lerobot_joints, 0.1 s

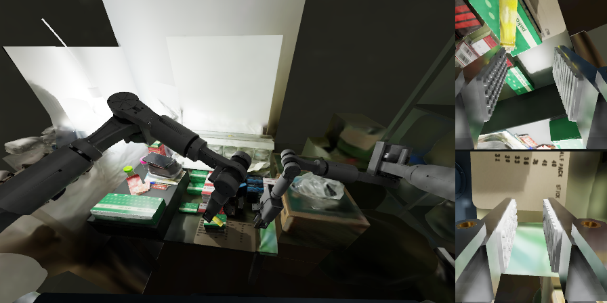R joints -37 69 36 -104 64 84 -6, 387 -122 96, 1 21 -98, 100 -6 0, 20. L joints -23 98 0 -92 -101 88 8, 365 62 204, 19 27 -94, -85 53 -1, 35. Torso joints 92. Base. Camera 55 -2 716, 81 2 -58, 2 -100 0
{"right_j1.pos": -36.9, "right_j2.pos": 69.4, "right_j3.pos": 35.5, "right_j4.pos": -104.5, "right_j5.pos": 63.5, "right_j6.pos": 84.1, "right_j7.pos": -6.0, "right_grip.pos": 25, "left_j1.pos": -22.8, "left_j2.pos": 97.7, "left_j3.pos": 0.1, "left_j4.pos": -91.7, "left_j5.pos": -101.5, "left_j6.pos": 87.8, "left_j7.pos": 7.5, "left_grip.pos": 44, "t1.pos": 92.1, "forward.pos": 0.0, "left.pos": 0.0, "turn_left.pos": 0.0}

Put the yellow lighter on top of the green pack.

{"right_j1.pos": -36.9, "right_j2.pos": 69.4, "right_j3.pos": 35.5, "right_j4.pos": -104.5, "right_j5.pos": 63.5, "right_j6.pos": 84.1, "right_j7.pos": -6.0, "right_grip.pos": 26, "left_j1.pos": -21.7, "left_j2.pos": 94.2, "left_j3.pos": -0.4, "left_j4.pos": -94.8, "left_j5.pos": -101.0, "left_j6.pos": 86.8, "left_j7.pos": 6.4, "left_grip.pos": 45, "t1.pos": 92.1, "forward.pos": 0.0, "left.pos": 0.0, "turn_left.pos": 0.0}
